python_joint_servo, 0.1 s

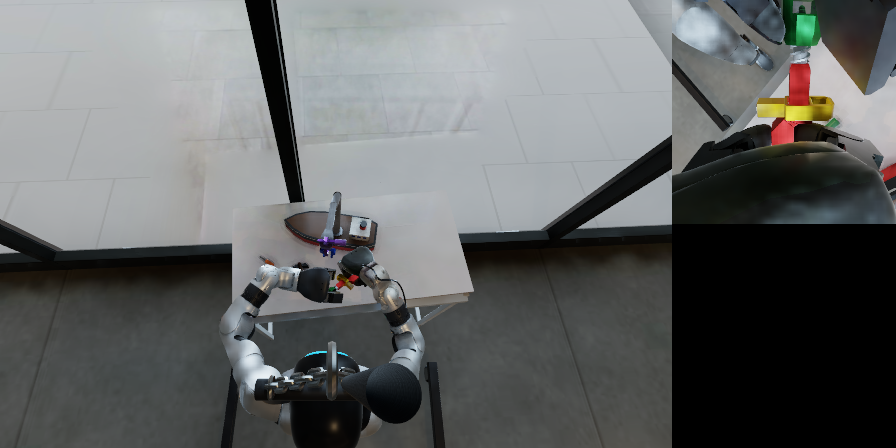R joints -36 -27 17 -7 -50 0 59, 299 -76 124, -31 10 -95, 69 71 -15, 16, tips -28 73 131, -23 91 128, -57 44 58. L joints -56 40 -43 14 70 -60 37, 256 -7 156, 3 -38 -93, -52 -80 30, 34, tips 24 56 122, 24 94 126, 50 34 46. Camera 26 -8 1100, 42 -2 -91, -2 -100 1
right.servo_j([-0.628, -0.473, 0.305, -0.128, -0.870, -0.007, 1.022])
right.gripper.move(0.016)
right.move_thumb(-0.028, 0.073, 0.131)
right.move_index(-0.023, 0.091, 0.128)
right.move_middle(-0.057, 0.044, 0.058)
left.servo_j([-0.979, 0.699, -0.751, 0.250, 1.220, -1.049, 0.648])
left.gripper.move(0.034)
left.move_thumb(0.024, 0.056, 0.122)
left.move_index(0.024, 0.094, 0.126)
left.move_middle(0.050, 0.034, 0.046)

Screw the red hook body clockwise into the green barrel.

right.servo_j([-0.534, -0.468, 0.256, -0.216, -0.884, 0.033, 0.952])
right.gripper.move(0.000)
right.move_thumb(-0.028, 0.074, 0.130)
left.servo_j([-0.927, 0.680, -0.726, 0.348, 1.164, -1.055, 0.758])
left.gripper.move(0.040)
left.move_index(0.024, 0.093, 0.126)
